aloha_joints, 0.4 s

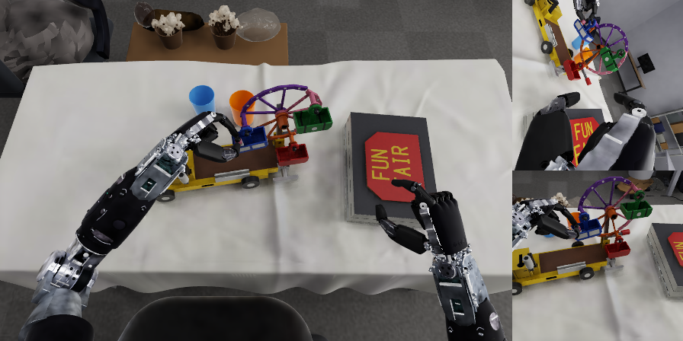R joints 9 -36 -8 -127 19 -5 2, 318 -258 209, 76 61 -23, 48 -29 83, 47, tips 28 6 146, 17 74 142, 2 26 75, -14 30 76, -32 34 79. L joints -55 28 -31 -85 1 48 -21, 454 10 170, 14 -83 -54, 99 13 5, 16, tips -16 30 138, -5 69 135, 6 33 70, 22 35 69, 39 39 69. Camera 112 -23 772, 42 0 -91, -1 -100 0
[-0.954, 0.486, -0.537, -1.491, 0.012, 0.838, -0.368, 0.15, -0.016, 0.030, 0.138, -0.005, 0.069, 0.135, 0.006, 0.033, 0.070, 0.022, 0.035, 0.069, 0.039, 0.039, 0.069, 0.151, -0.620, -0.148, -2.222, 0.337, -0.092, 0.040, 0.47, 0.028, 0.006, 0.146, 0.017, 0.074, 0.142, 0.002, 0.026, 0.075, -0.014, 0.030, 0.076, -0.032, 0.034, 0.079]

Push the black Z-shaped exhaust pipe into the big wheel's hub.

[-0.952, 0.507, -0.531, -1.506, 0.021, 0.840, -0.379, 0.22, -0.016, 0.031, 0.138, -0.005, 0.069, 0.135, 0.006, 0.033, 0.070, 0.022, 0.035, 0.069, 0.039, 0.039, 0.069, 0.107, -0.628, -0.098, -2.242, 0.377, -0.080, 0.041, 0.51, 0.028, 0.007, 0.146, 0.017, 0.074, 0.142, 0.002, 0.026, 0.075, -0.014, 0.030, 0.076, -0.032, 0.034, 0.079]
